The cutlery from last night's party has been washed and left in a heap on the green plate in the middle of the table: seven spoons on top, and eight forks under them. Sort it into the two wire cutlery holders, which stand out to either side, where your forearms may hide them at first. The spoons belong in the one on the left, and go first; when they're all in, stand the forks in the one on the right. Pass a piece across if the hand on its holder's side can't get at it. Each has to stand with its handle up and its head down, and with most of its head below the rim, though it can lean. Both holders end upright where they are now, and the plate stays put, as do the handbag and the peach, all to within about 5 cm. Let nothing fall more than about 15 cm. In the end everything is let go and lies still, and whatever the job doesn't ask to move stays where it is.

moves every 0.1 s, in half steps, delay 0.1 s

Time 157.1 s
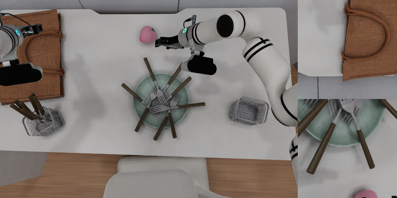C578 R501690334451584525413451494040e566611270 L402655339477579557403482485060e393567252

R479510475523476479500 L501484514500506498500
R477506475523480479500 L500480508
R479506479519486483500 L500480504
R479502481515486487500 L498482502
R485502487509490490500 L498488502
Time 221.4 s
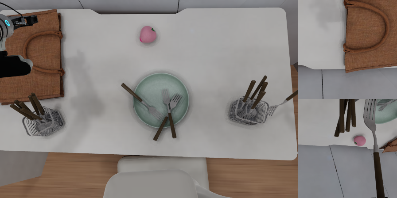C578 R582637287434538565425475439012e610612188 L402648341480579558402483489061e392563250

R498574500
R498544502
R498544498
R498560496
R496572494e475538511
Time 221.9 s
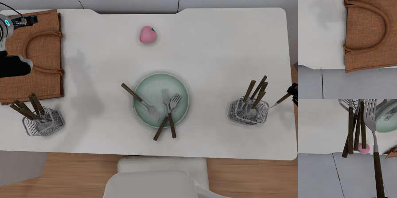C578 R583652287435538565425476439012e606618190 L402648341480579558402483489061e392563250

R496568494
R498566492
R498542492
R496532496
R496540500
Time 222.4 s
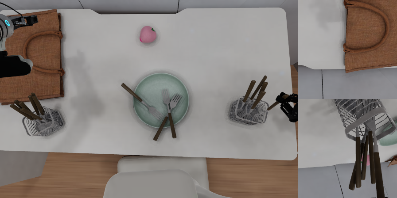C578 R583667285435538565425475439012e602625193 L402648341480579558402483489061e392563250

R496544498
R496536498
R496518500500500502515
R496506500500500502515
R496500500500500500510
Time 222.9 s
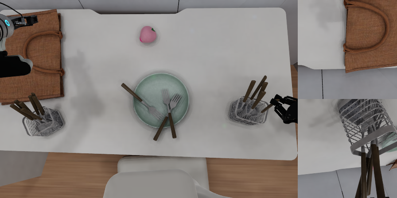C578 R583675284434538565425475439020e601627195 L402648341480579558402483489061e392563250

hold
hold
hold
hold
R500476500
R500450500
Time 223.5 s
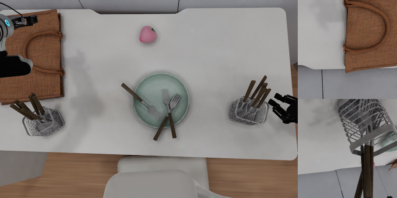C578 R582674284434538565425474439026e601627194 L402648341480579558402483489061e392563250

R504428500
R504422500
R502454500
R502486500
hold
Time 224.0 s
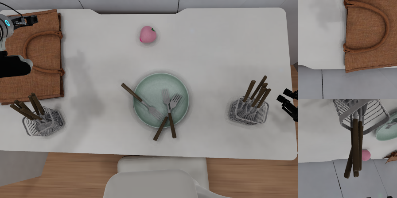C578 R582660285434537565425474439026e603623190 L402648341480579558402483489061e392563250

hold
R478504493504490494513
R455510487509478488513
R435514482511470487508
R429512484513466487500
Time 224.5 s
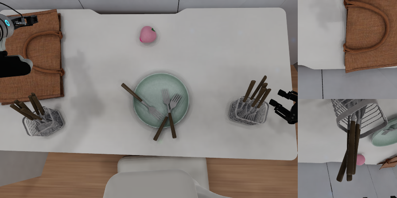C578 R577662283430539560430481431037e602623191 L402648341480579558402483489061e392563250

R456506491506480492500
R458506492506480492500
R445510487511470485500
R437510484511466483500
R439508486511466483500
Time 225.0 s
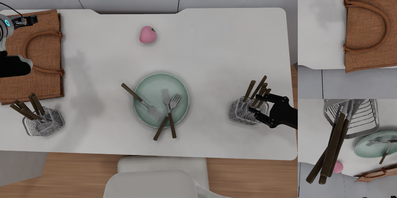C578 R563665279422544545448495415038e603625195 L402648341480579558402483489061e392563250

R443510485511464483500
R447508485513464483500
R451510485511466483500
R453510485511466483500
R455508485513464483500
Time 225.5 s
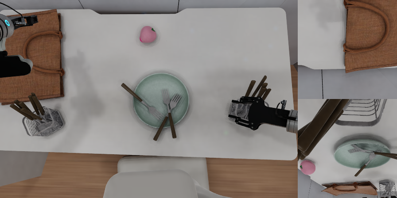C578 R549668275419553525477510403038e604625202 L402648341480579558402483489061e392563250

R457508483513464483500
R461510484513466483500
R463510484513466483500
R465510484513464483500
R467510486515464483500
